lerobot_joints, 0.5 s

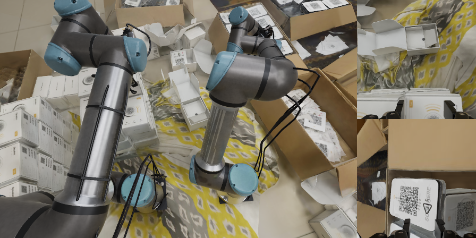R joints 70 -62 89 -148 -127 -43, 686 -484 238, 18 -71 -69, -13 67 -73, 36. L joints 76 -110 97 -84 -104 -113, 372 181 410, 4 -25 -97, -99 -15 0, 56. Camera -111 41 973, 46 -2 -89, -9 -100 -2
{"right_j1.pos": 69.6, "right_j2.pos": -62.2, "right_j3.pos": 89.4, "right_j4.pos": -148.1, "right_j5.pos": -126.8, "right_j6.pos": -42.7, "right_grip.pos": 41, "left_j1.pos": 76.3, "left_j2.pos": -109.9, "left_j3.pos": 97.5, "left_j4.pos": -83.5, "left_j5.pos": -103.7, "left_j6.pos": -113.3, "left_grip.pos": 64}

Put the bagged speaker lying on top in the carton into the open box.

{"right_j1.pos": 69.2, "right_j2.pos": -55.9, "right_j3.pos": 98.2, "right_j4.pos": -175.2, "right_j5.pos": -131.5, "right_j6.pos": -46.4, "right_grip.pos": 42, "left_j1.pos": 76.3, "left_j2.pos": -109.9, "left_j3.pos": 97.5, "left_j4.pos": -83.5, "left_j5.pos": -103.7, "left_j6.pos": -113.3, "left_grip.pos": 64}
